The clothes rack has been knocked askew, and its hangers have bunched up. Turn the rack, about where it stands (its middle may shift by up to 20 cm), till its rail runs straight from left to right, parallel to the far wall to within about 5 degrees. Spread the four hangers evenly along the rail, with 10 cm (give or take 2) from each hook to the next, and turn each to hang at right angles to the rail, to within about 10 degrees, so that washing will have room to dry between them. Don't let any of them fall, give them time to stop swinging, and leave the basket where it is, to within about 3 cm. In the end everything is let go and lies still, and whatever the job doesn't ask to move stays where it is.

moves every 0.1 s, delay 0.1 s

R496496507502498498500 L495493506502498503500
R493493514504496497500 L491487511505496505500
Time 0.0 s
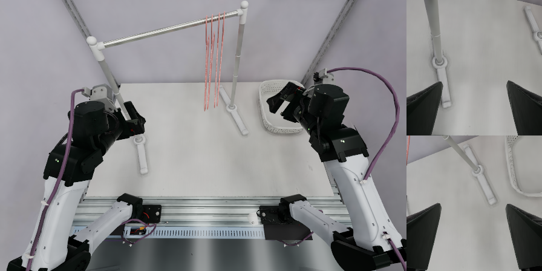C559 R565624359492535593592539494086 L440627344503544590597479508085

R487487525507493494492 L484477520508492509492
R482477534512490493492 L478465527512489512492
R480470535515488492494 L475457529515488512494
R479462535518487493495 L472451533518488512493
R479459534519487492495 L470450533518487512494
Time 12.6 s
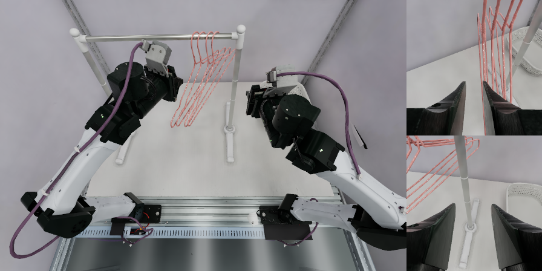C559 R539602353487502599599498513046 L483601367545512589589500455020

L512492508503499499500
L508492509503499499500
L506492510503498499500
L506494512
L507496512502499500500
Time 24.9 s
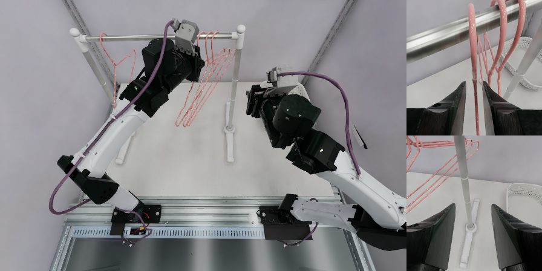C559 R539602353487502599599498513046 L499599384550510586587500450020

L499498502501500500481
L499500501500500501489
hold
hold
hold
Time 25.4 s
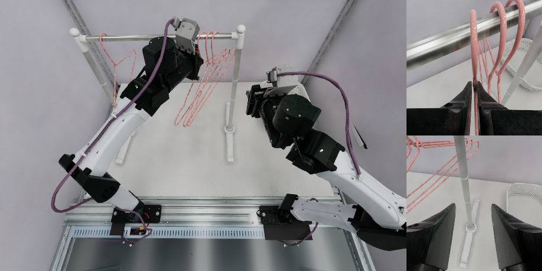C559 R539602353487502599599498513046 L500598385550510586587500450004

L491500500500497501497
L484499500500495501497
L470498500500490500497
L457498499500485501497
L455499498500484501497
L449500496500482501497
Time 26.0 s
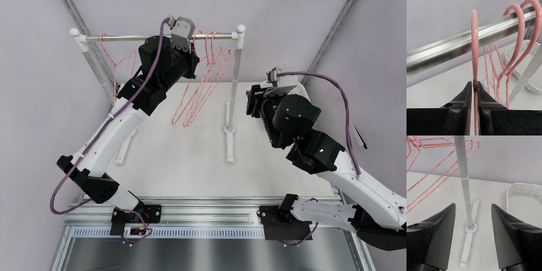C559 R539602353487502599599498513046 L494597386545509589589500455004

L448502496499482501497
L454505496498483501497
L450506497498482501497
L449507496498481501497
L454509496498483501497
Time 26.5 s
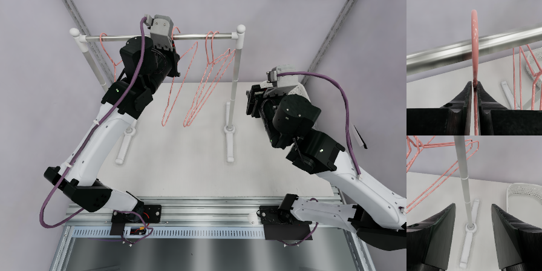C559 R539602353487502599599498513046 L479595386528508596596501472004

L451508495498482501497
L450508495498482500497
L456509495498484500497
L457510495498484500497
L460510494498485501497
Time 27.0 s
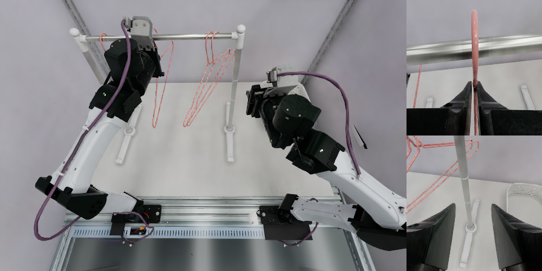C559 R539602353487502599599498513046 L463595386510507599599501490004

L467510494498487501497
L472509495498489501497
L482508494498492501497
L488509495498495500497
L491509495498496501527
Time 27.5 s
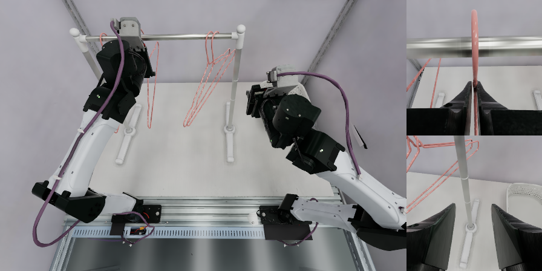C559 R539602353487502599599498513046 L454595386499507600600501501004

L492509495498497500527
L493508495498497500523
L493508495498497500500
L495508496498497501500
L496506498
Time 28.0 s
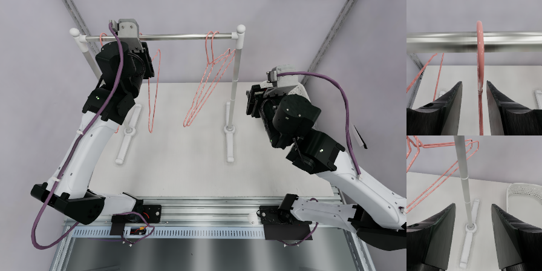C559 R539602353487502599599498513046 L453596385498508600600501502030

L498505499
L501504488499501501500
L502503476
L505500462499504500500
L508494454500505500500
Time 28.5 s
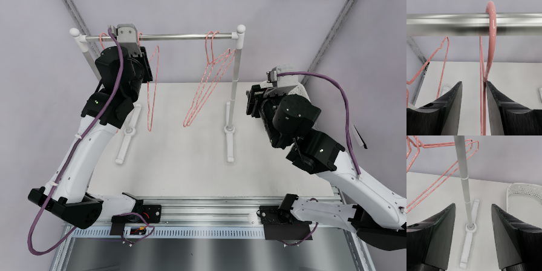C559 R539602353487502599599498513046 L451598382495509599600502505030

L511494452500506500500
L523501463499509501500
L534507474497511501500
L541511484496513502500
L548512494496514503493
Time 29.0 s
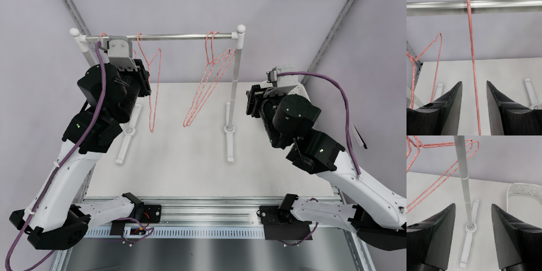C559 R539602353487502599599498513046 L457593365506505600600499494030

L550511500497514503493
L552510504497515502495
L555507505498516502500
L557500504500517500500
L558493502502518498500
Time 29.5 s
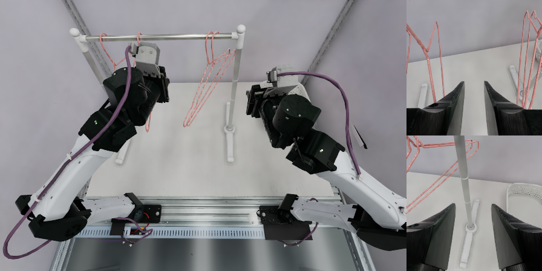C559 R539602353487502599599498513046 L472600364520512597598503480024

L556487505503518497494
L549484508504517496494
L543483510504515496495
L539484508504514496500
L532484506504512497500
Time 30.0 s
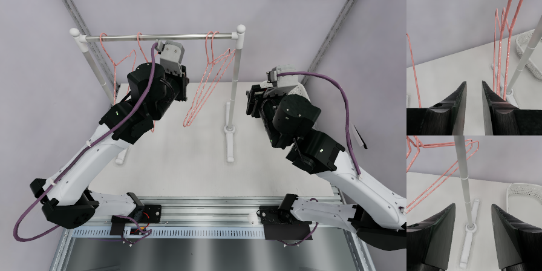C559 R539602353487502599599498513046 L488601367534514593594503465018

L526484506504510497500
L521484507504509497500
L519484508504508497500
L517485509504507497500
L514486510504506498500
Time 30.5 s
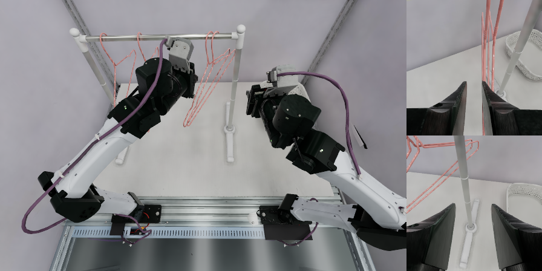C559 R539602353487502599599498513046 L494601370541513590591501458018

L513486510504506498500
L513485508504506498500
L512485506504505498500
L510485503505504498500
L509485502505504498500
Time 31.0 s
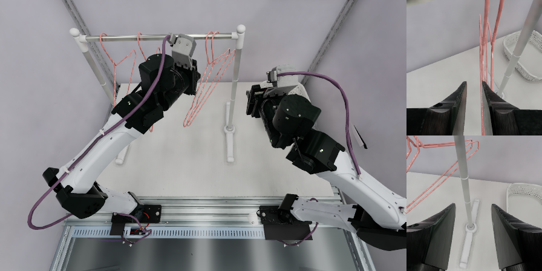C559 R539602353487502599599498513046 L496601372543514589590501456018

L508486502505504498500
L508487502504504499500
L507489502503503499500
L505492501503502500500
L502496501
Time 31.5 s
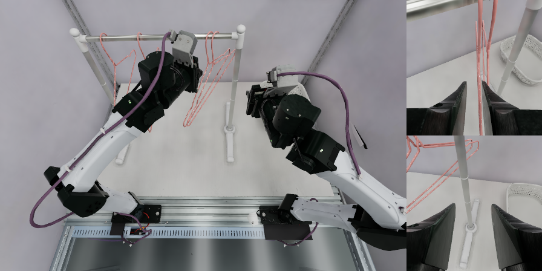C559 R539602353487502599599498513046 L498598373546510588589500454018

hold
hold
hold
hold
hold
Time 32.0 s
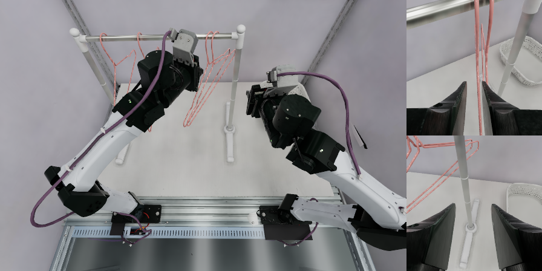C559 R539602353487502599599498513046 L498597373546509588588501453018

hold
hold
hold
hold
hold
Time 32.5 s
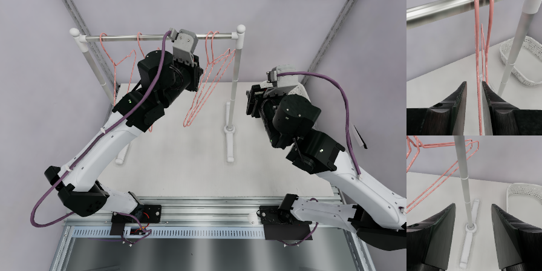C559 R539602353487502599599498513046 L498597373546509588588501453018

hold
hold
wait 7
L504502507
L508503514
L513503523
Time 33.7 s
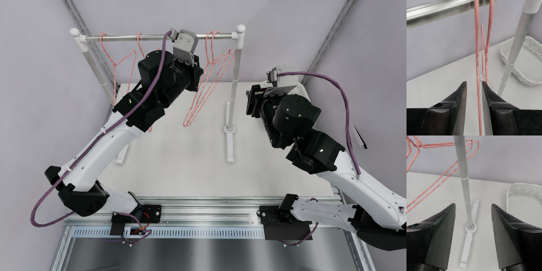C559 R539602353487502599599498513046 L498598374546509588588502453018

L515502529
L514497526
L512493521502501498500
L508489513502501497500
L505487507503501497500
